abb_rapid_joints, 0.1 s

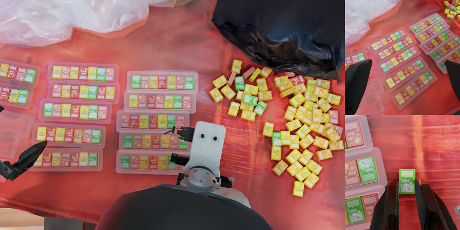R joints -24 1 40 8 52 39 -55, 214 1 12, 48 2 -88, 6 -100 1, 15. L joints 18 18 57 -39 -4 46 -78, 152 276 180, 74 -32 -59, -36 -93 5, 82. Camera 103 27 799, 21 6 -98, 29 -96 0
T_ROB_R: MoveAbsJ [-23.7,1.1,40.5,8.5,51.6,38.9,-55.0], vmax, fine, tool0;
T_ROB_R: g_MoveTo 14.7;
T_ROB_L: MoveAbsJ [18.2,18.4,57.2,-39.0,-3.7,45.5,-77.6], vmax, fine, tool0;
T_ROB_L: g_MoveTo 81.8;

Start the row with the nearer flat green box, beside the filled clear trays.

T_ROB_R: MoveAbsJ [-23.8,0.9,40.3,8.6,51.6,39.0,-54.9], vmax, fine, tool0;
T_ROB_R: g_MoveTo 27.7;
